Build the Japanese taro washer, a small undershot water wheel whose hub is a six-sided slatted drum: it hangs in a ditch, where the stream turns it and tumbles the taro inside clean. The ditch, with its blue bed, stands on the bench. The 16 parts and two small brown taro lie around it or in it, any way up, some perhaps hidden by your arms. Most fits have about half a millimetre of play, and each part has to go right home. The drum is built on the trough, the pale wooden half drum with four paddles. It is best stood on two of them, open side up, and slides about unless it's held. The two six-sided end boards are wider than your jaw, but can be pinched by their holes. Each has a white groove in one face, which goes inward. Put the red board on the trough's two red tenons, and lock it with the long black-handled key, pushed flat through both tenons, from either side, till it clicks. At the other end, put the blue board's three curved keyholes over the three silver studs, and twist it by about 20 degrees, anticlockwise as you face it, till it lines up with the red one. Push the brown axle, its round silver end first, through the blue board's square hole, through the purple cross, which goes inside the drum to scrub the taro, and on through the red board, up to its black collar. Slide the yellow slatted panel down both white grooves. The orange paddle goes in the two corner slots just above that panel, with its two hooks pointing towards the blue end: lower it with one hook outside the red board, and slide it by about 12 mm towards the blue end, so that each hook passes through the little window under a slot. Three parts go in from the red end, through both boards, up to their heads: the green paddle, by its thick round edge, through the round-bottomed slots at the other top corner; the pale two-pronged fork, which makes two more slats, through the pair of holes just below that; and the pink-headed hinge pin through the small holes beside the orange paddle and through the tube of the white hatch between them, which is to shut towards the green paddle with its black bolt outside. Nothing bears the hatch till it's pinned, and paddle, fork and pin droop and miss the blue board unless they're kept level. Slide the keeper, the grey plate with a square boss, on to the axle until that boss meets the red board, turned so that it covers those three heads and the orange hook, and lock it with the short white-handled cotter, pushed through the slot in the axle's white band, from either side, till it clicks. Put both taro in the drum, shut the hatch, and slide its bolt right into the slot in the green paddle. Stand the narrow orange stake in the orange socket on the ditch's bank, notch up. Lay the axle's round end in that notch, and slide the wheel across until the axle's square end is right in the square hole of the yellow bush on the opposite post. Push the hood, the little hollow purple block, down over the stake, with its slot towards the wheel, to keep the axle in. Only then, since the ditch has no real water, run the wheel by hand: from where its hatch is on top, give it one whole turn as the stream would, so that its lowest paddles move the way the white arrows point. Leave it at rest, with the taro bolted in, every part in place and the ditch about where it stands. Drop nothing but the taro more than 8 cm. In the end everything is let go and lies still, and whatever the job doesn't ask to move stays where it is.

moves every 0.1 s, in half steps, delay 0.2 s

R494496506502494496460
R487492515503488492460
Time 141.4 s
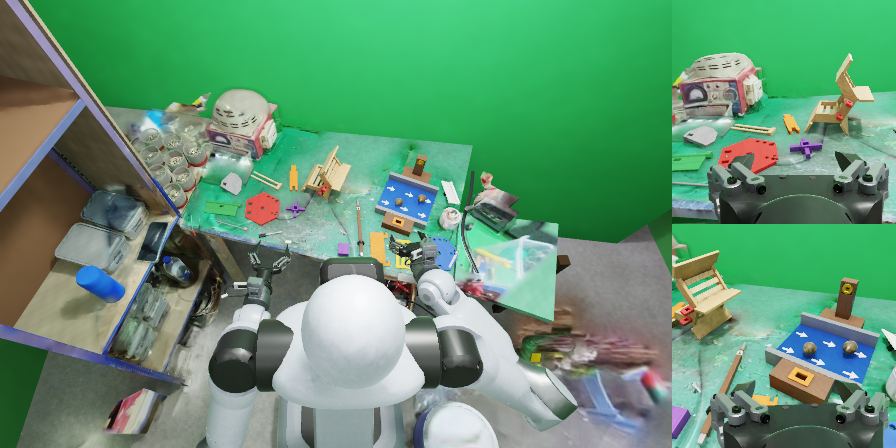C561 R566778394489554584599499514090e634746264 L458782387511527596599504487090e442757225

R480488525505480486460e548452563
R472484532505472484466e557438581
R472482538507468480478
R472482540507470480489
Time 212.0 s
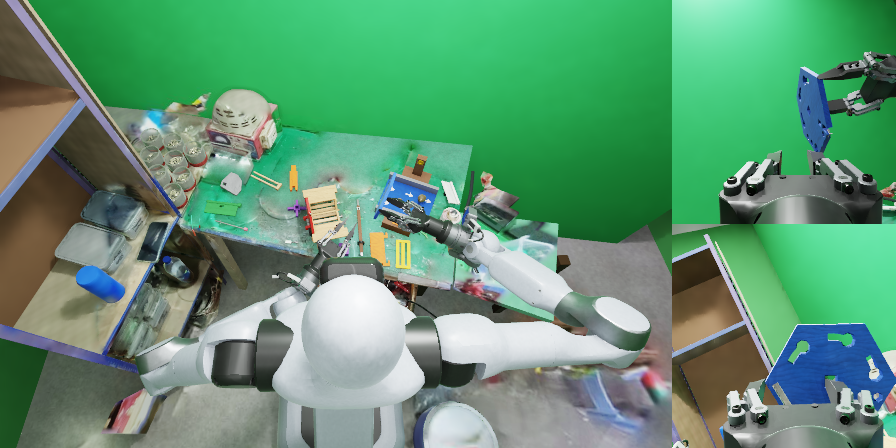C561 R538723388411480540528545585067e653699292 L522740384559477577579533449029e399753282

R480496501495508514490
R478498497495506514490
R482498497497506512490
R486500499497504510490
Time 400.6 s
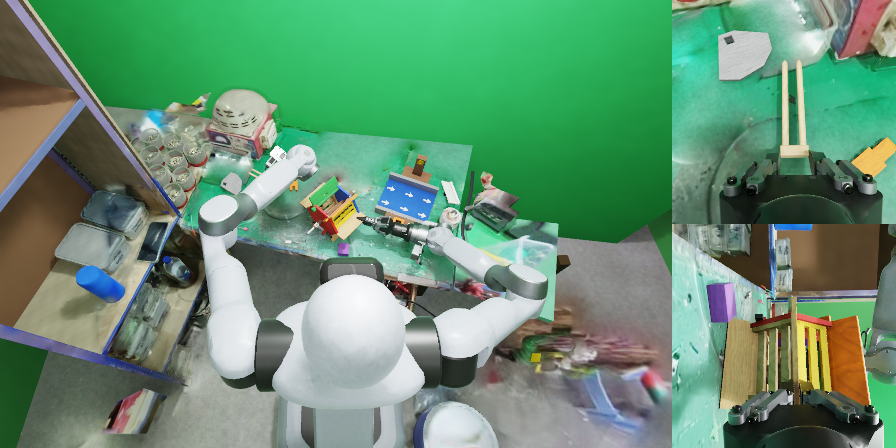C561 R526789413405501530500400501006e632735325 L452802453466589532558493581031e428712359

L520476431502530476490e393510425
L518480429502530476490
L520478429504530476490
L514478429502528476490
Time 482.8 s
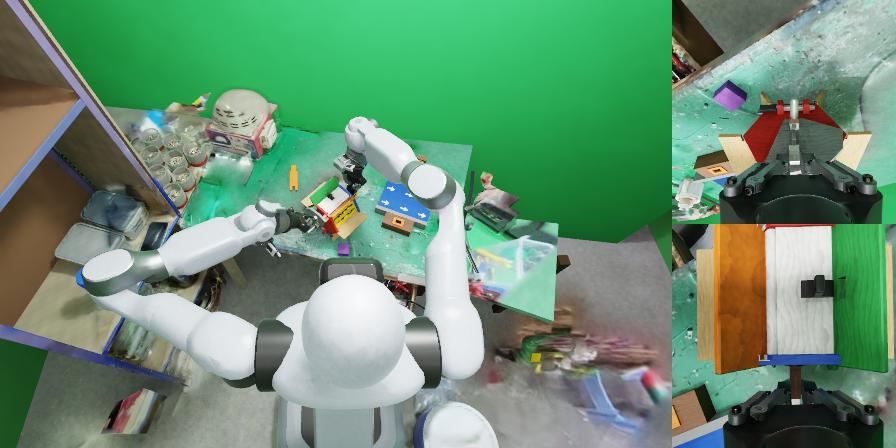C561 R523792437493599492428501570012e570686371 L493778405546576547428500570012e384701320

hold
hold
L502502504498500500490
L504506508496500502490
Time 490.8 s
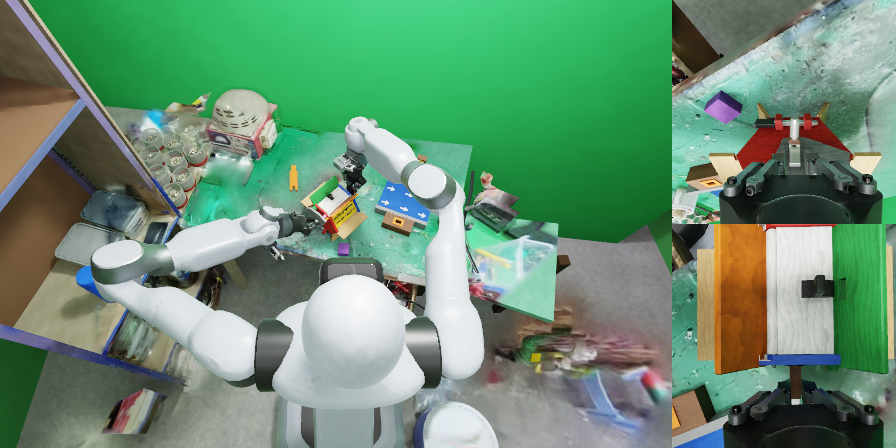C561 R522792437493599492428501569012e570686371 L494787406546575547428501569020e386699325

R504500504 L480454475500500500480
R504500504 L491436485500500500489
R504500504 L499428492
R504500504 L510430505500500502500
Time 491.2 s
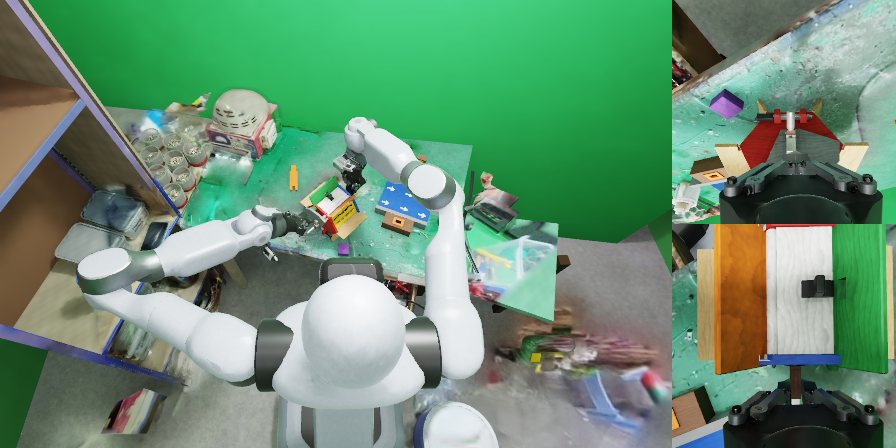C561 R522792437493599492428501569012e570686371 L489778403545576547427501569000e383695319

R504500504 L513442513498498506500
L532460526499498512500e532462560
L542472537499496516500e551452585
L540488538497494518500
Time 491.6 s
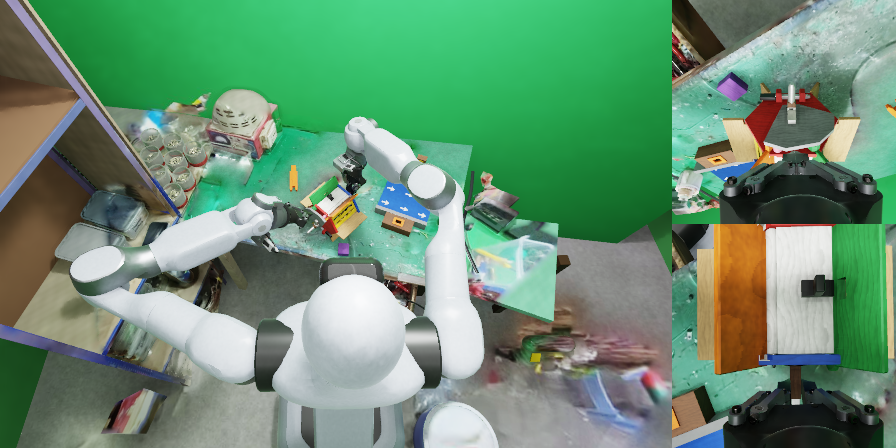C561 R522792437493599492428501569012e570686371 L492767405542577547426499568000e385692321

L532494534499494516500
L528498528499496514500
L521496523499498510500e549446545
L517496519499498508500e544438533
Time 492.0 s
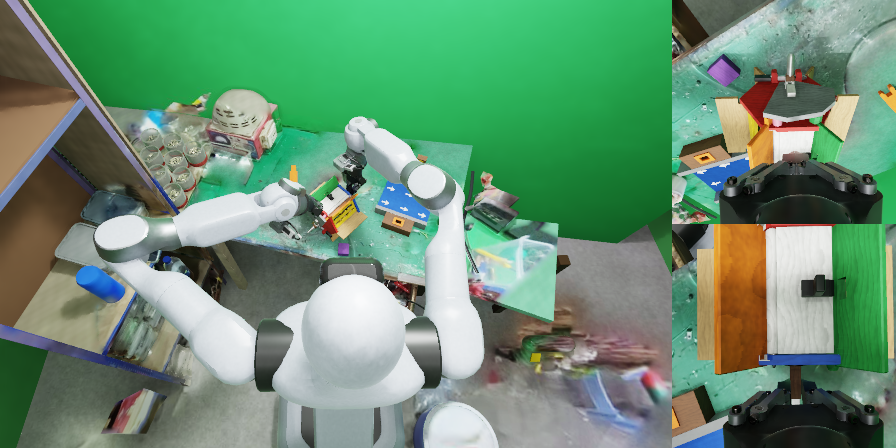C561 R522792437493599492428501569012e570686371 L500765412530583548424490564000e396683337

L503498514499498508500
L503502510
L505502510498498504500e529460514
L509502509498498506500e537448518
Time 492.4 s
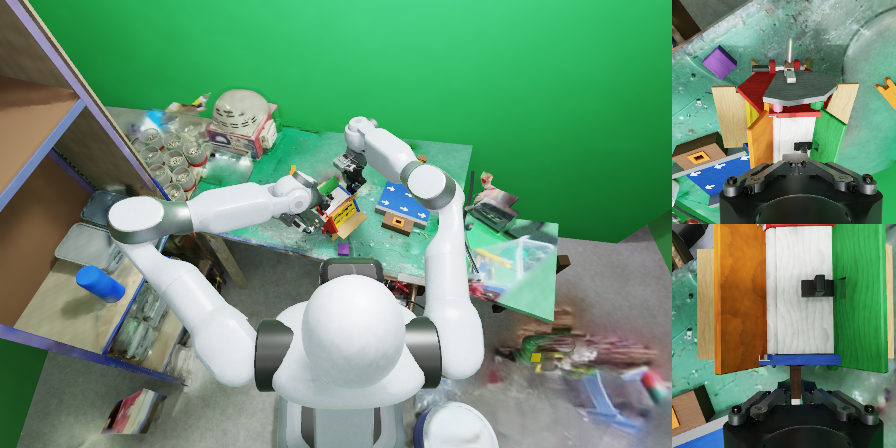C561 R522792437493599492428501569012e570686371 L503764415527584548424488564000e403676343

L507498512501498508500
L505500510498498506500
L506500506
L502500504e520468505
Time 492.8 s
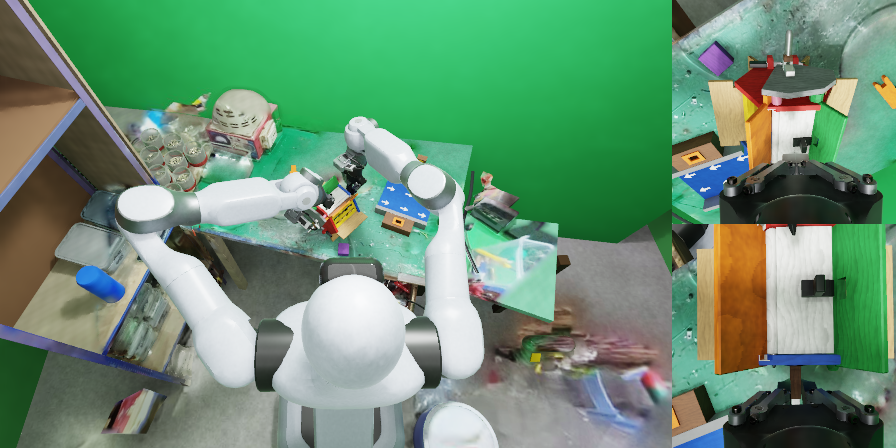C561 R522792437493599492428501569012e570686371 L505764417523585547424486563000e409669346

Le516470501
L494500500
L496502498
hold
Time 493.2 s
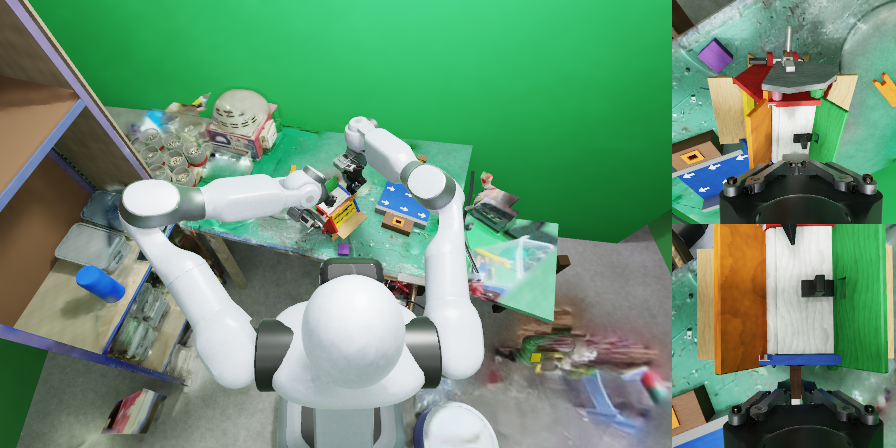C561 R523792437493599492428501569012e570686371 L506764418522585548424485563000e411666347

hold
hold
L501514508
L503526516500498502500
L505538520e531496520
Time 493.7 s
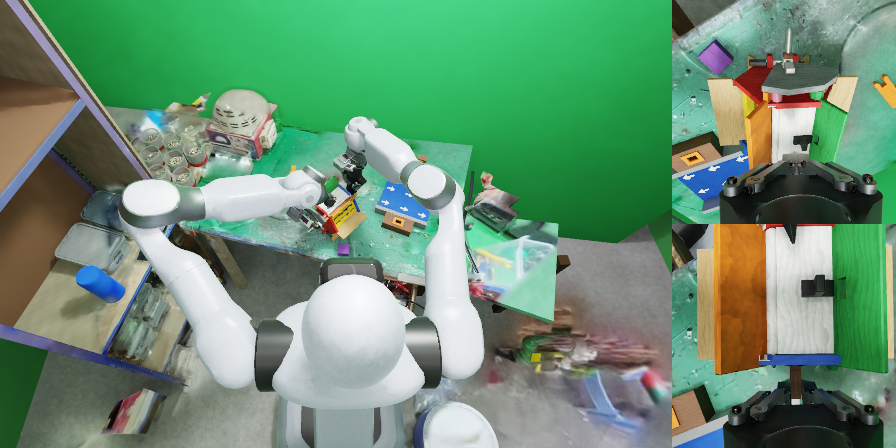C561 R523792437493599492428501569012e570686371 L506764418522585547423485563000e412666348

L507538520e531494520
L501524514
L497512512
L495510512
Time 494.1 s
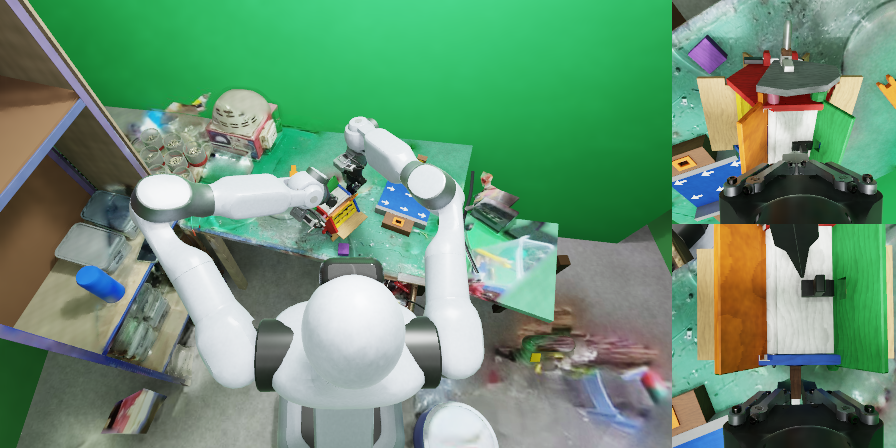C561 R523792437493599492428501569012e570686371 L506771422521586547423485562000e416666351

L491508515e512482501
L489504511e512476499
L489498509
L491498511
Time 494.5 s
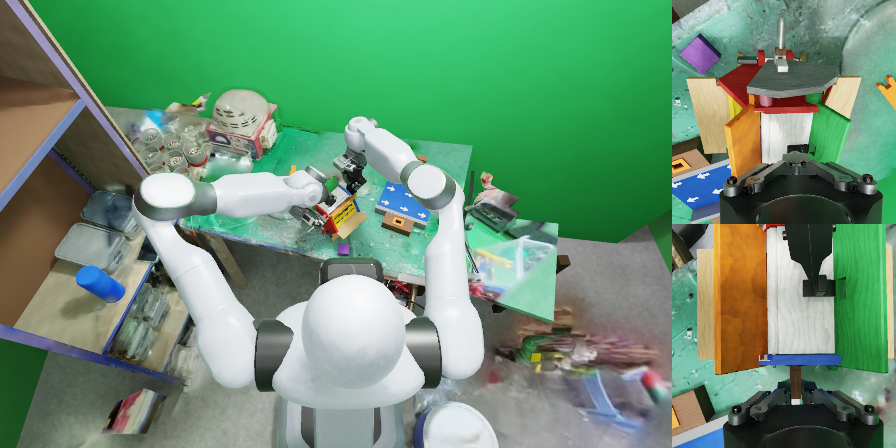C561 R523792437493599492428501569012e570686371 L505772424522586547423485562000e417665351

L491498513
L489498513e508484497
L487500511e510480497
L487500511
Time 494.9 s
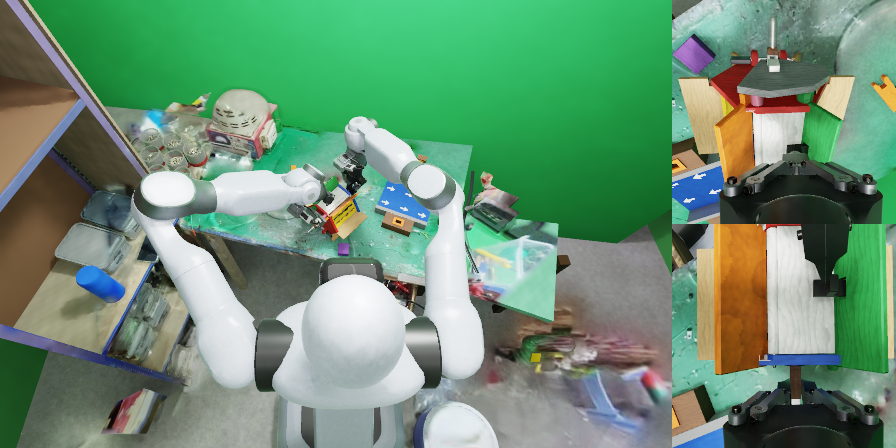C561 R523792437493599492428501569012e570686371 L503772425522586547423485562000e418663351

L491500509
L494498506
L496498506
L496498506
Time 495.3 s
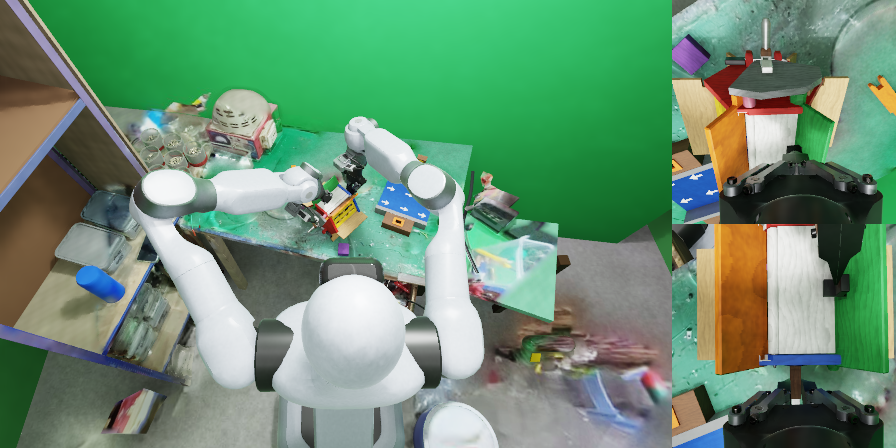C561 R523792437493599492428501569012e570686371 L503772426522586547423486562000e419662350

L496498504
L498498504
L498498504
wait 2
L504494494
L509488485
L502468472
L496452462
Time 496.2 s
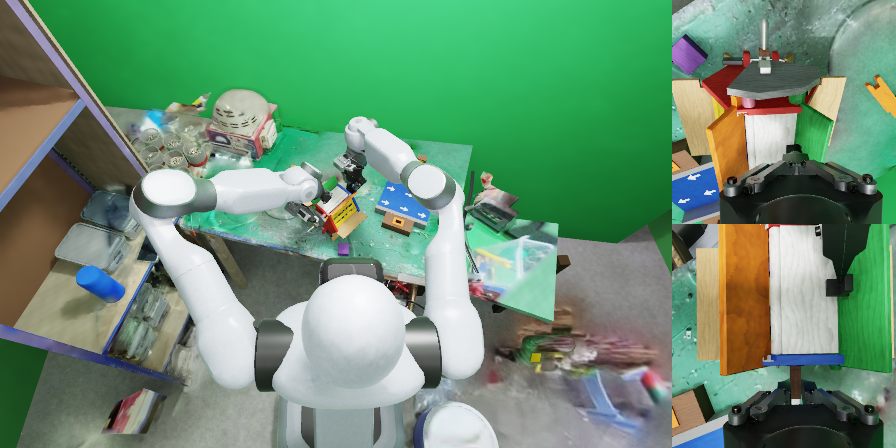C561 R523792437493599492428501569012e570686371 L502771426520585548423484562000e418660349

L490454473496498496540e484462469
L489466483494496494540e492466474
L470476506492488493533
L455482523487480491513
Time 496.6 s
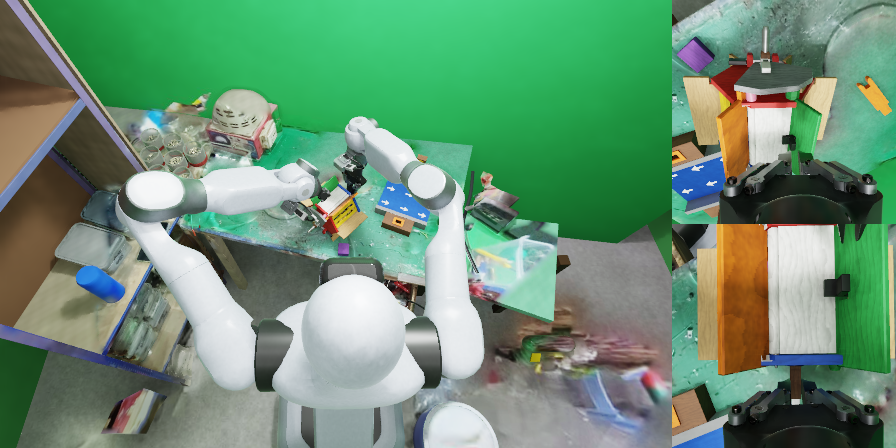C561 R523792437493599492428501569012e570686371 L499762423521585548421486560028e415655345

L448488539487476489500
L451494545487476489500
L470502528490484493500e512486501
L476524528494486494500e525488512
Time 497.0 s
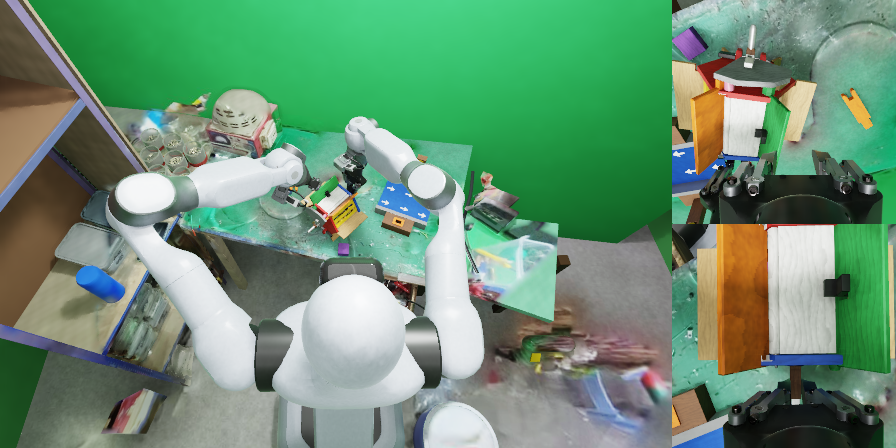C561 R523792437493599492428501569012e570686371 L489758431519588544412495548040e414654343

L474540534494482496500
L476538526492484499500
L483544523494486498500
L488554527496484498500
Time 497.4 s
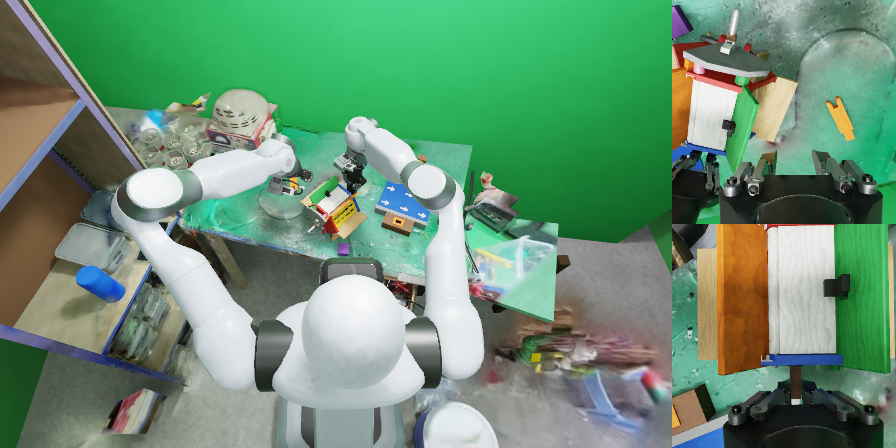C561 R523792437493599492428501569012e570686371 L482763438516589543407499537040e417654346

L484568529494482500500e532528536
L493544514494490500500e528512524
L491542519496490500500
L488552527496486498500
